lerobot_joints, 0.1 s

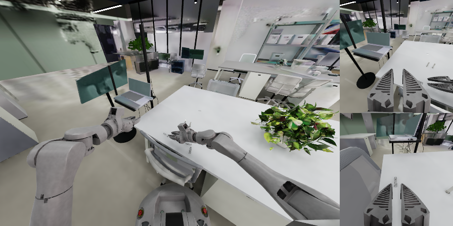R joints -45 -38 -30 -115 28 -42 11, 543 2 54, 56 59 -58, 72 -69 0, 29. L joints 65 14 -17 -154 -15 77 -18, 531 234 246, 85 -23 -47, -25 -97 0, 33. Base. Camera 53 25 666, 78 -2 -62, -2 -100 0
{"right_j1.pos": -45.5, "right_j2.pos": -37.6, "right_j3.pos": -29.8, "right_j4.pos": -115.2, "right_j5.pos": 28.4, "right_j6.pos": -42.4, "right_j7.pos": 10.7, "right_grip.pos": 25, "left_j1.pos": 65.5, "left_j2.pos": 14.2, "left_j3.pos": -17.4, "left_j4.pos": -154.0, "left_j5.pos": -15.3, "left_j6.pos": 76.8, "left_j7.pos": -18.2, "left_grip.pos": 28, "forward.pos": 0.0, "left.pos": 0.0, "turn_left.pos": 0.0}

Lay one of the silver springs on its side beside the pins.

{"right_j1.pos": -45.5, "right_j2.pos": -37.5, "right_j3.pos": -30.1, "right_j4.pos": -115.3, "right_j5.pos": 28.2, "right_j6.pos": -42.4, "right_j7.pos": 10.7, "right_grip.pos": 26, "left_j1.pos": 65.5, "left_j2.pos": 14.2, "left_j3.pos": -17.4, "left_j4.pos": -154.0, "left_j5.pos": -15.3, "left_j6.pos": 76.8, "left_j7.pos": -18.2, "left_grip.pos": 28, "forward.pos": 0.0, "left.pos": 0.1, "turn_left.pos": 0.0}
